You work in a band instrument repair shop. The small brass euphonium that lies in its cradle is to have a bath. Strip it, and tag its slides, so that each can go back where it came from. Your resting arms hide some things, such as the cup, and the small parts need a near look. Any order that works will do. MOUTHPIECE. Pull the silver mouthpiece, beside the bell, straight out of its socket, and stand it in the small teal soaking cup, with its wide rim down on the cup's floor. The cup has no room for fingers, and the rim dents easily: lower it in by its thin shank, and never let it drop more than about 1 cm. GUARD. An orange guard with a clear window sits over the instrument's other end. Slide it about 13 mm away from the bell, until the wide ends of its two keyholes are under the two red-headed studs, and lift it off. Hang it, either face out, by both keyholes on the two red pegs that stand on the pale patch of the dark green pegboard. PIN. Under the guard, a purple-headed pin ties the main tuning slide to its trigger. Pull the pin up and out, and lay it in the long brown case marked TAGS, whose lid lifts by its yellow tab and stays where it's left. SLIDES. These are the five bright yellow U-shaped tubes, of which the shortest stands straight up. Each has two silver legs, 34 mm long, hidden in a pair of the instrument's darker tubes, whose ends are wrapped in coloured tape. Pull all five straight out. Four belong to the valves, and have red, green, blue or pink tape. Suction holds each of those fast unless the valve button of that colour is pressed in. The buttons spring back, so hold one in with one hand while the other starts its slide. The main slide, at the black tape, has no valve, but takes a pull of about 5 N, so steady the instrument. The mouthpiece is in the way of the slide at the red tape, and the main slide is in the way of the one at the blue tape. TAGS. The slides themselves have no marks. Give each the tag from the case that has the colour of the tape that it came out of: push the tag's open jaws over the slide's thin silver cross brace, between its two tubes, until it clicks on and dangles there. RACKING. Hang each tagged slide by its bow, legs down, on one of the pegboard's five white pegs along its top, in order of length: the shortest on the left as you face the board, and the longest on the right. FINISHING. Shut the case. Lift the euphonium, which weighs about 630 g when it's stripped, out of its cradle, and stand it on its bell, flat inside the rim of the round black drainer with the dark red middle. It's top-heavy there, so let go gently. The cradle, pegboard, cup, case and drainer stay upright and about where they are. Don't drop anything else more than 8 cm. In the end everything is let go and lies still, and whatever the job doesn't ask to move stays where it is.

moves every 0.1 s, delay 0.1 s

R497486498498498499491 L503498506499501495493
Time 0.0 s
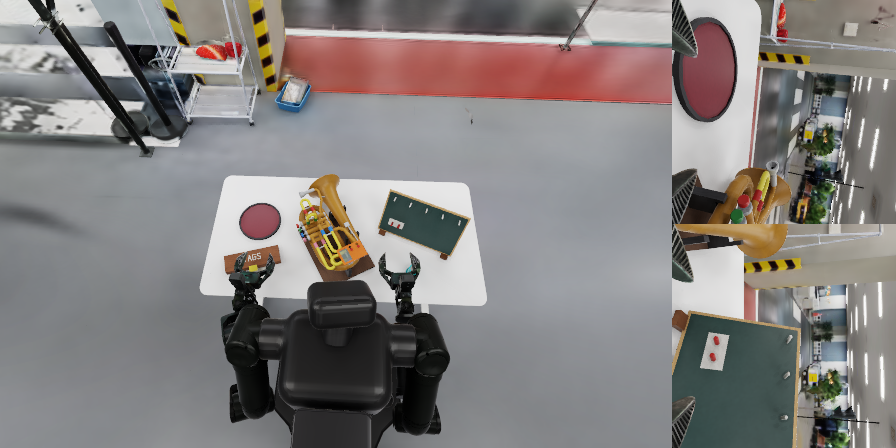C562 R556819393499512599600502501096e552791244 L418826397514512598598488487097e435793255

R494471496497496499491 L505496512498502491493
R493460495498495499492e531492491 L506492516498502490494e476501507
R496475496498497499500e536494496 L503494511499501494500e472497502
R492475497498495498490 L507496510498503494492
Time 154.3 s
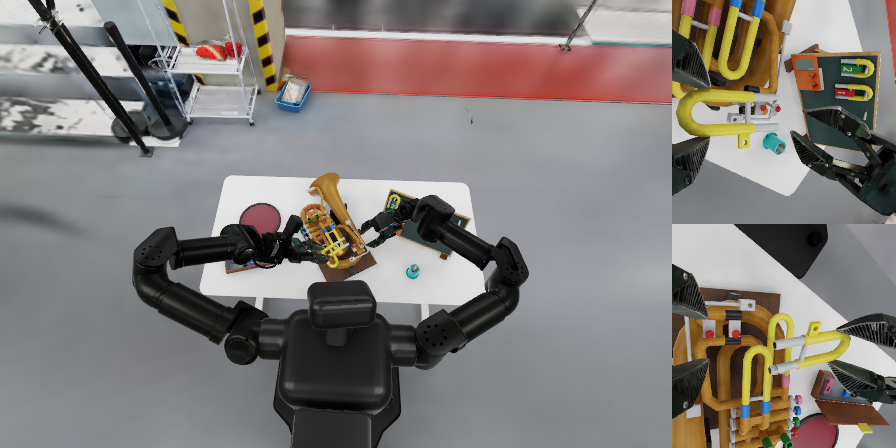C562 R522799391443582499458472586039e615735327 L489797377577561517547462420046e378710328

R495491490517501508505 L500494508487496489490
R496491490517500508500 L500494508487496489490
R496492489516500508505 L501494507486496489490
R496493490516501508500 L501495506486496489490
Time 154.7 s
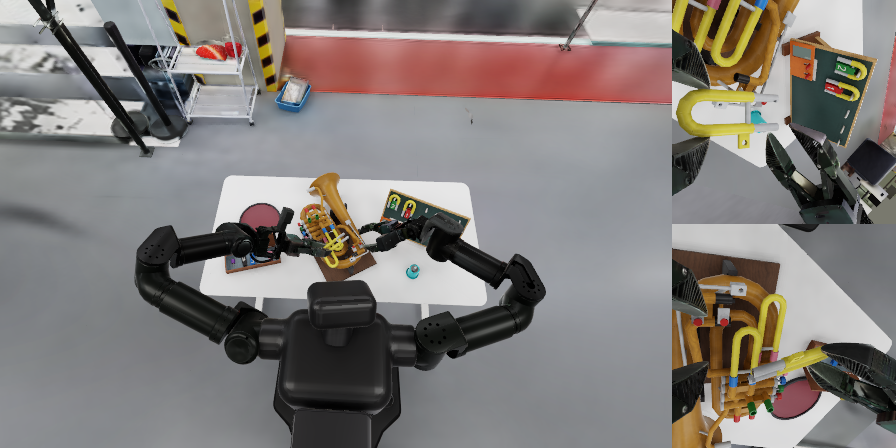C562 R519795389434573521464446576044e622735314 L490793379586550510543440433046e378712330

R495494489516501508505 L501496506486496489490
R496494488516501508500 L501496505486496489490
R496494488516500508505 L501495505486496489490
R495494488515500508500 L501495505486496489490
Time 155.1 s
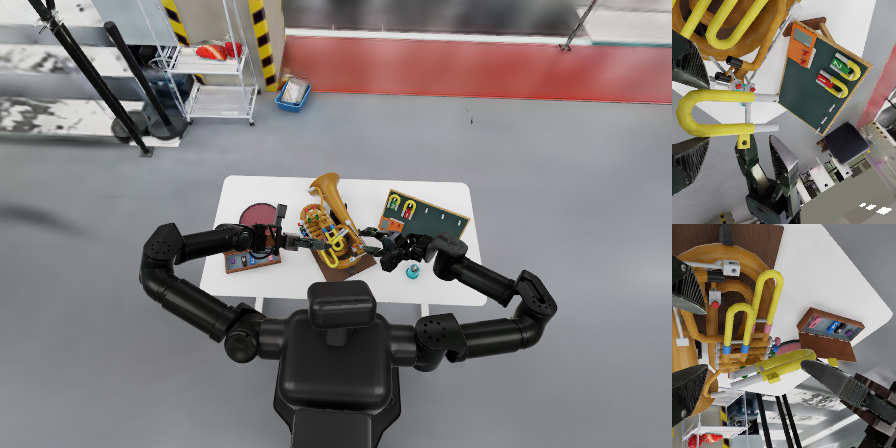C562 R517790387427556540473424559049e626735303 L491789382593536507534421450046e379714333

R495495489515501508505 L501496505486496490490
R495495489516501508500 L501496505486497490490
R495495489515501508505 L501495505486497489490
R496495489515501508500 L501495505486496489490e504511507
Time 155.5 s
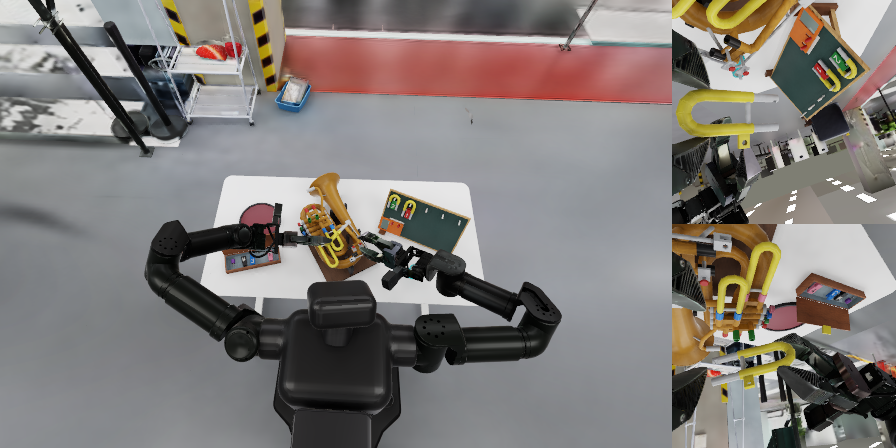C562 R515786384423535553483408537054e628735296 L492786384597522506522407469046e381716336

R496495490516501508505 L502496504486496489490
R495496490515501507500 L502495505486496489490
R490496493515501507505 L502495505486497489490
R484494496515501508500 L502494505486497488490
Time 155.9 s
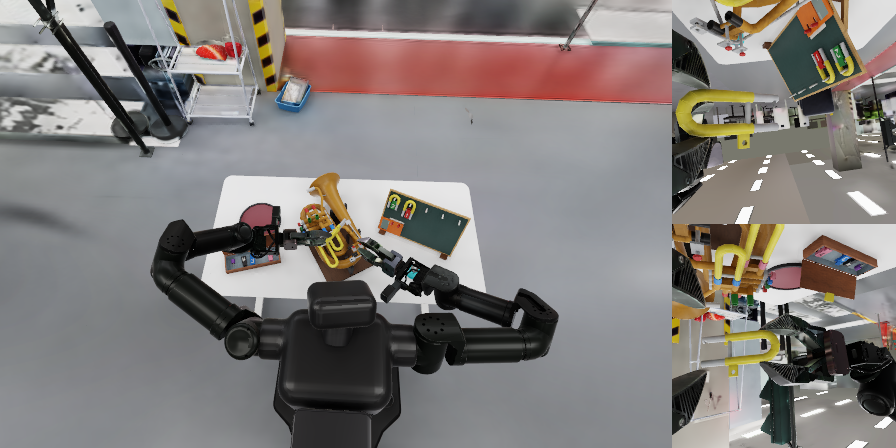C562 R513782381421512561494401511059e627738295 L493782386599507509508401490046e383720339

R481499503508500505500 L501499502492498494490
R481503507e492520515 L500503499
R484501510e493517511
R488499509
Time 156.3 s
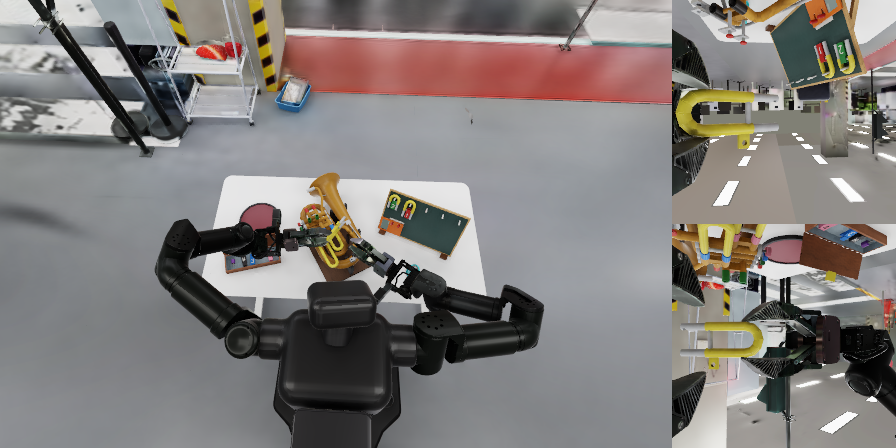C562 R507782383421501561499400501061e625745301 L494782387599500510500400500046e385722341

R490499507
R492500505
R493499505
R494499505
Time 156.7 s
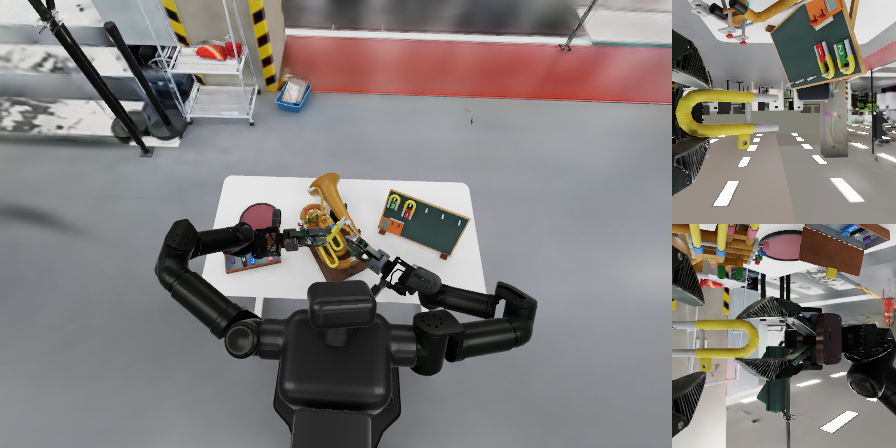C562 R503782385421501561499400501061e623748304 L493782387599500511500400500046e385722341

R494499506
R494499506501500501500
R495499504
R498499502
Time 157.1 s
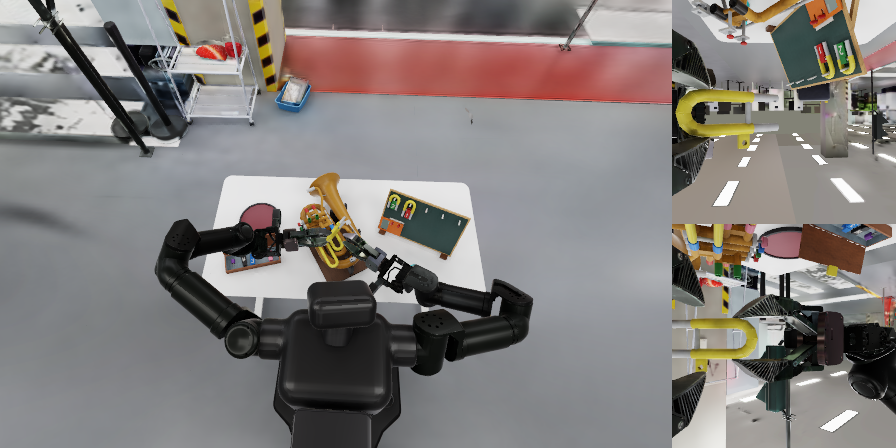C562 R501782387421500561500400501061e622750306 L493782387599500510500400500046e385722340

hold
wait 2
R494499506
R489500509
R488499510
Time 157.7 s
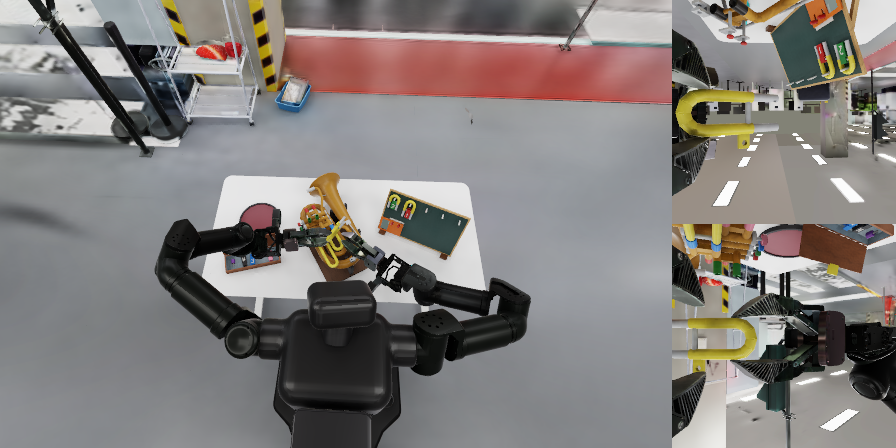C562 R499782389421500561500400500061e621751308 L493782387599500511500400500046e385722340

R491500508500499500500
R493499507
R493499505
R493499504
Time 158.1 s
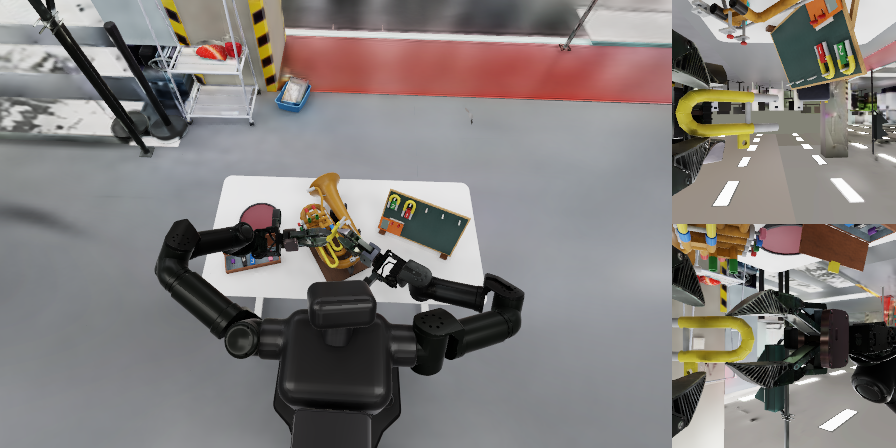C562 R496782392421500561500400500061e619753312 L493782387599500511500400500046e385722340

R494500505
R494500505
R495499504
R498499502500500500471
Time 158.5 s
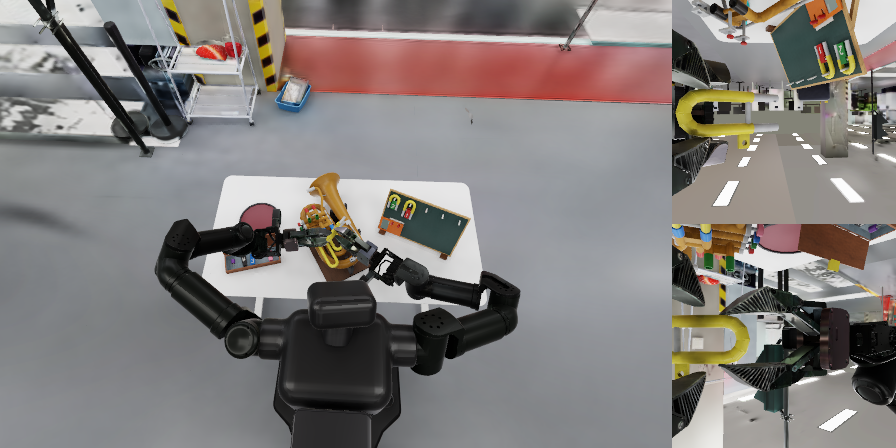C562 R493782393421500561500400500061e617755314 L493782387599500511500400500046e385722340

R500499502500500500471
R500500501500500500477
R500499501501500500488
R500499501500500500488
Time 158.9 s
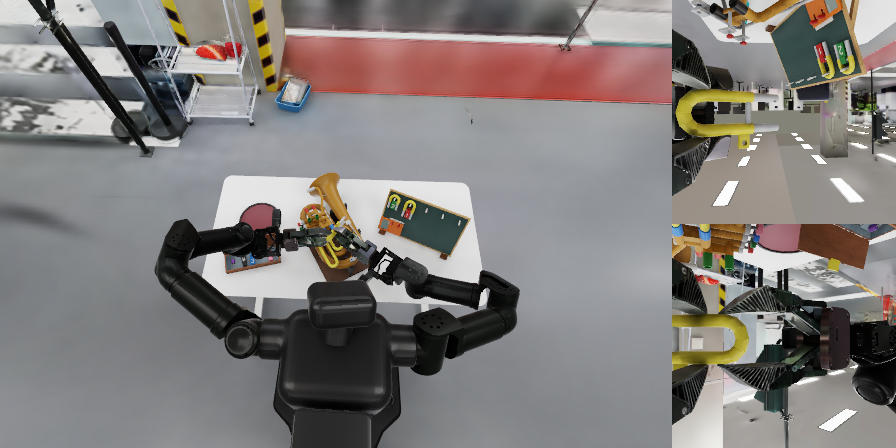C562 R493782394420500561500400500045e617755315 L493782387599500511500400500046e385722340

R500500501500500500488
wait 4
L500500500500500500515
L500500500500500500515
L500500500500500500512
L500500500500500500505
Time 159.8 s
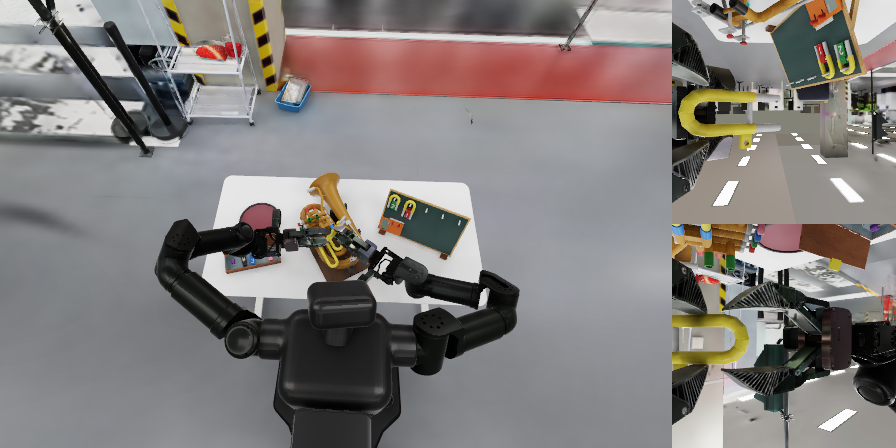C562 R493782394421500561500400500045e617755315 L493782387599500511500400500056e384722340

hold
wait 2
L485500498
L470500496
L462501499
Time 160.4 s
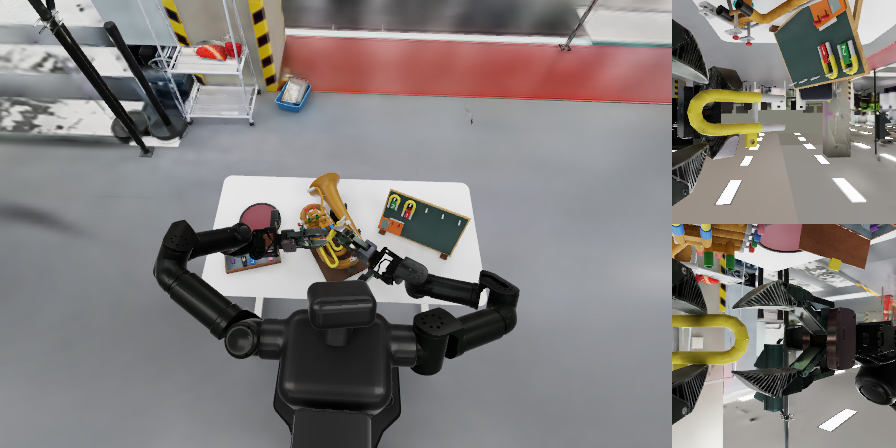C562 R493782394421500561500400500045e617755315 L490782386600500509500400500059e383722339

L477500501
L478505502499499505500
L471509499498499510500
L469508502499498510500
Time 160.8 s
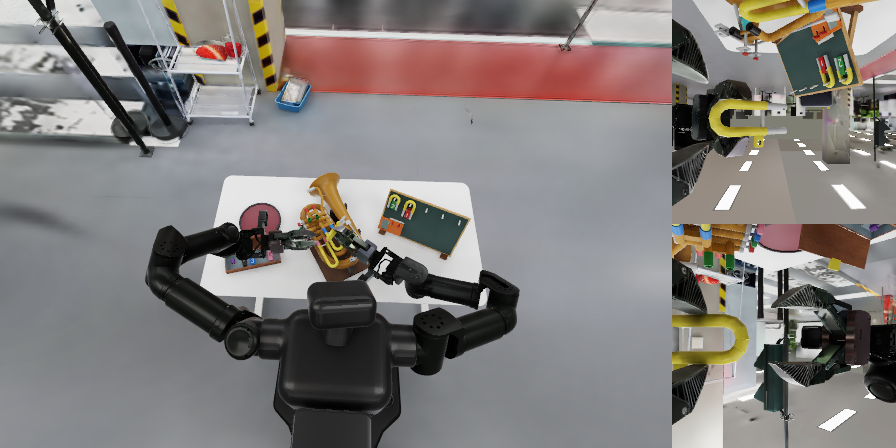C562 R493781394421500561500400500045e617755315 L479784385599506510505400502059e379721333

R497500497493499501490 L470509502499499512496
R494500494486498503490 L468514502498499516500
R495496496492498502490 L479507503499498510500
R496496497491498502490 L479507503499498510495
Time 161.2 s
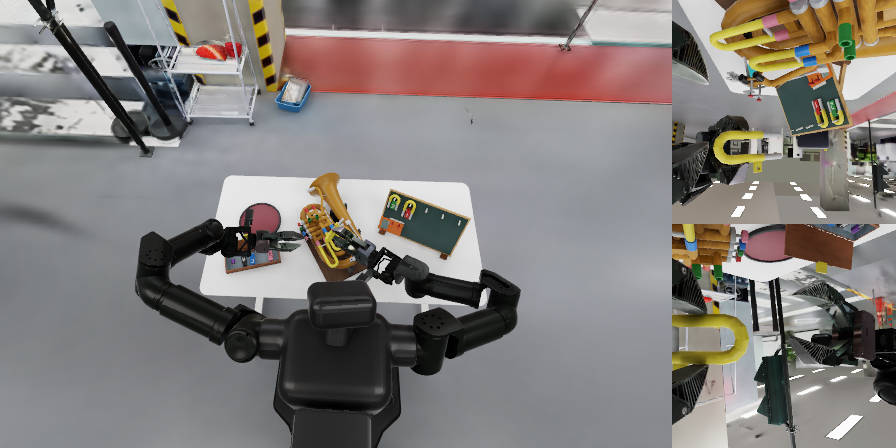C562 R491782393420505559503401512045e617754315 L467789385596524511524403504056e375718327

R495499495485497503490 L472514500497499515500
R496496497492498502490 L480506503499499509500
R500496501 L480506503499498509495
L472515500497498515500
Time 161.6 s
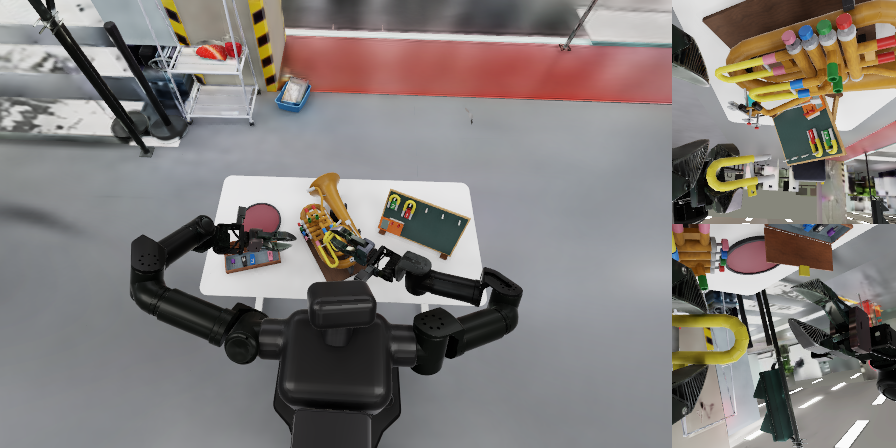C562 R490782391418510556506404526045e617753315 L458793385591540511540409507052e374716323

L480507502498499510500
L480506503499499510500
L472514501497499515500e498496494
L481507502499499510500
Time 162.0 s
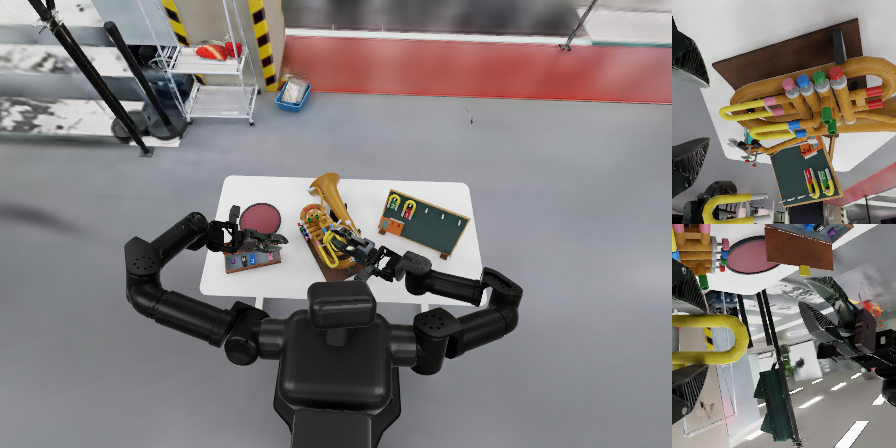C562 R490782391418510556506403525045e617753315 L448799385581558510557418511049e373714321

L481507503499499509493
L472513501497499515493
L480508501498499510495
L481507501499499510495
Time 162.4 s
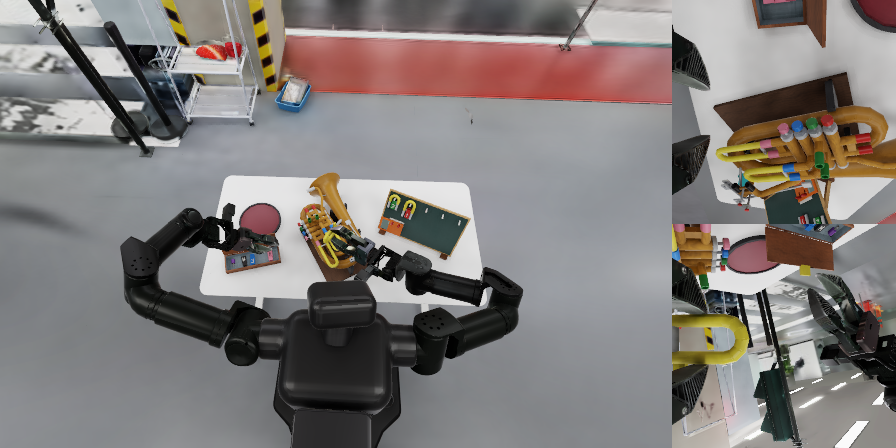C562 R490782391418510556505403525045e617753315 L439804385570571509570430513044e373712320

L472514500497498515500
L482508501498499510500
L480509502499499510495
L471514501498499515500
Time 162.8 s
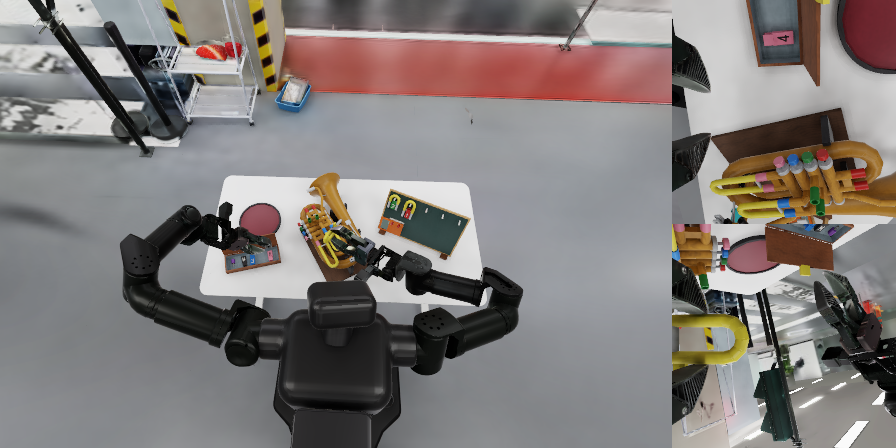C562 R490782391418510556505403525045e617753315 L430808385557582508580443516040e374709321

L481508502498499510500
L481508502498499511500
L470515501497499516500
L481509500499499510500
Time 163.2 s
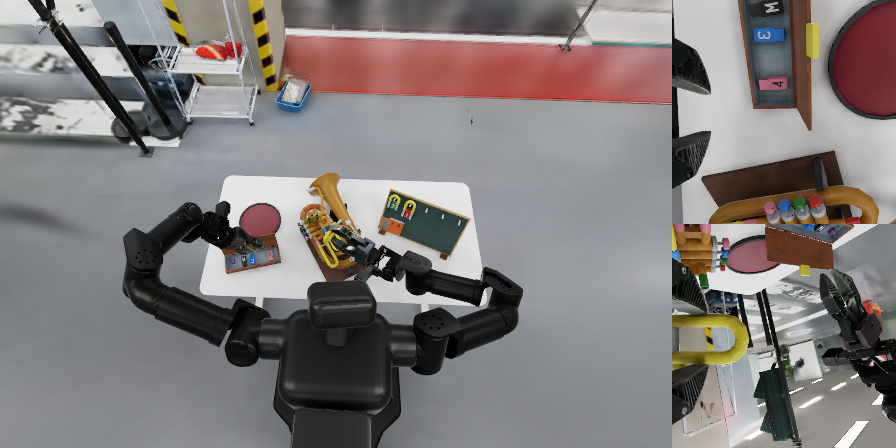C562 R490782391418510556505403525045e617753315 L420813385540591505590460518037e376705323

L480510500498499510494
L472514499497499515494
L480510501498499511495
L481511499498499510493
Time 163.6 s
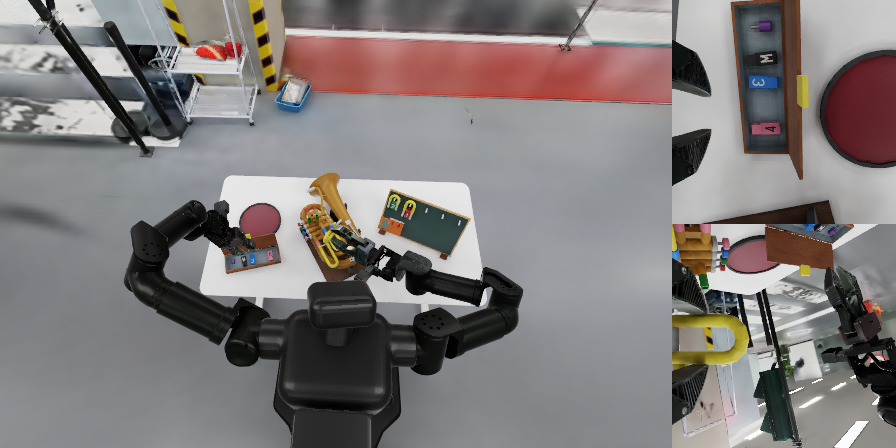C562 R490782391418510556505403525045e617753315 L410817386523597503595477520032e379702326

L471515500497499515494
L481510499498499510500
L487516503499499507500
L484526507499499507500
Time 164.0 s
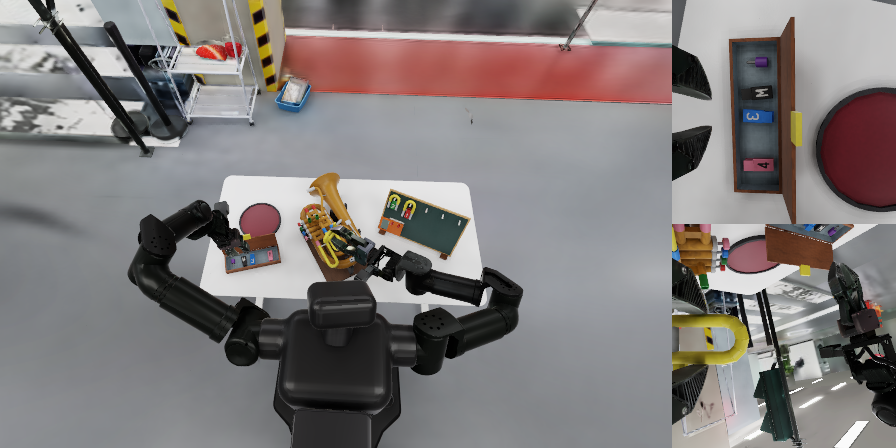C562 R490782391418510556505403525045e617753315 L402822386508600501597492521027e382701330

L483528508498500508500
L490517505499500505500
L497514506
L497516508
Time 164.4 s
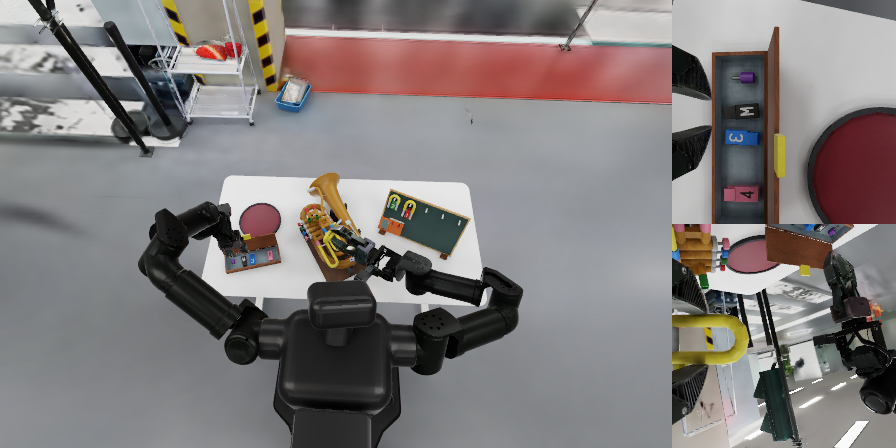C562 R490782391418510556505403525045e617753315 L397831388500600500598500522027e385705337

L498516507
L498513506
L498511506
L498509505
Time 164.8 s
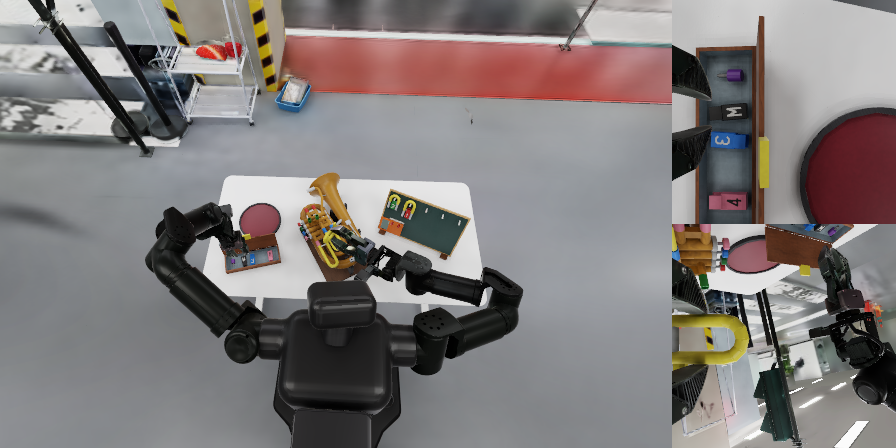C562 R490782391418510556505403525045e617753315 L396836391500600500598500522027e387708340

L499507505
L499507505
L499507505
L499507504
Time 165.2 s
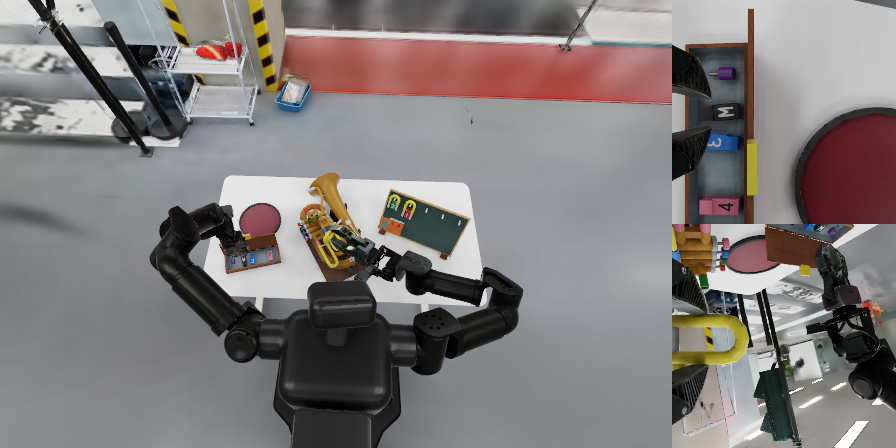C562 R490782391418510556505403525045e617753315 L396839392500600500598500522027e389710342

L499504504
L499501503
L500500502
hold
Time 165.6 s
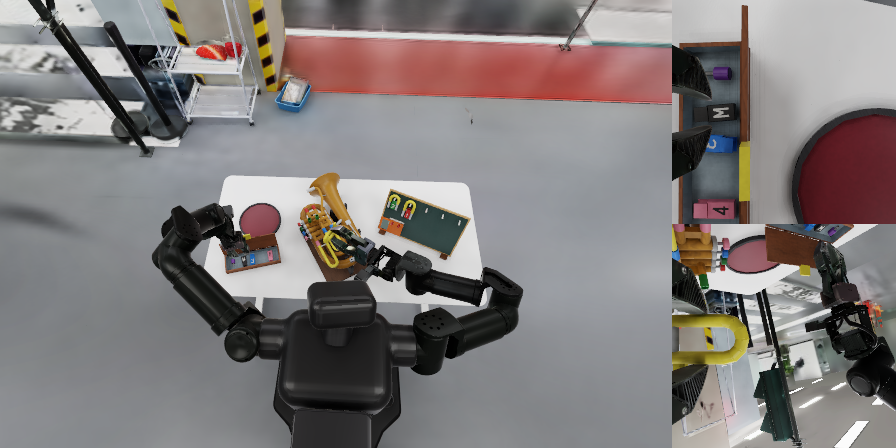C562 R490782391418510556505403525045e617753315 L396841393500600500598500522027e389711344

hold
L500500502
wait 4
L500508501500496500500
L499515502500493500500
L499514500499495500500
L499512500
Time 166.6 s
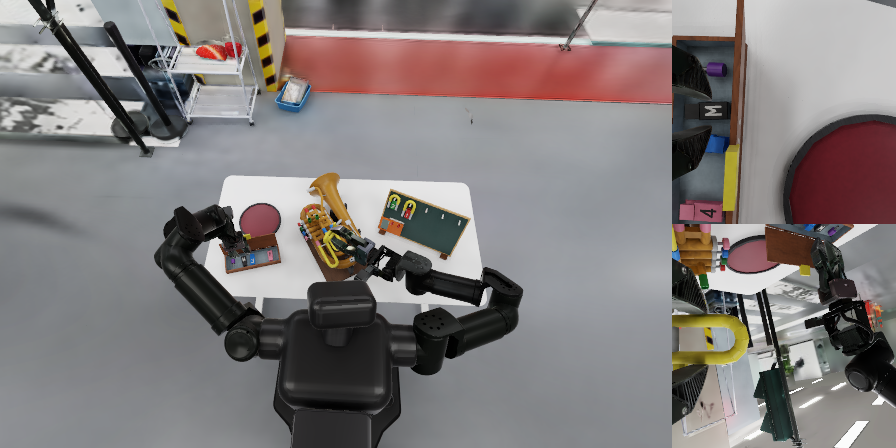C562 R490782391418510556505403525045e617753315 L396844393500600500596500527027e390714345

L500510500
L500509499
L500505500
L500505500
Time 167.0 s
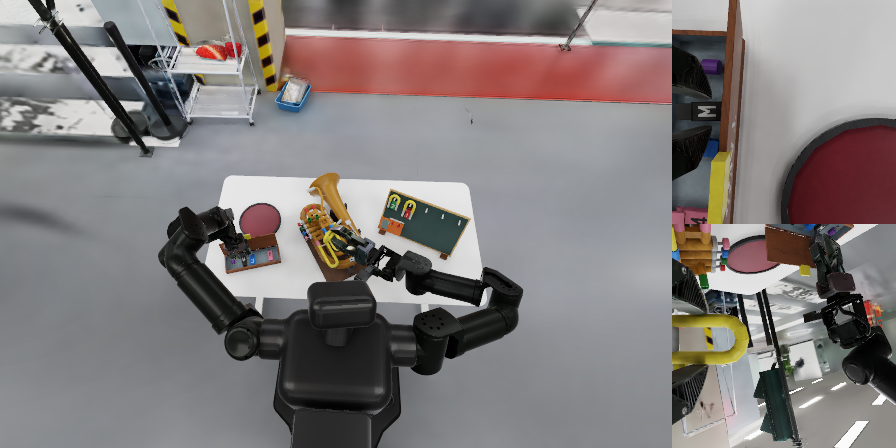C562 R490782391418510556505403525045e617753315 L396848393500600500596500528027e391716346

L500506501
L499507500
L499507500
L500505500500500500481
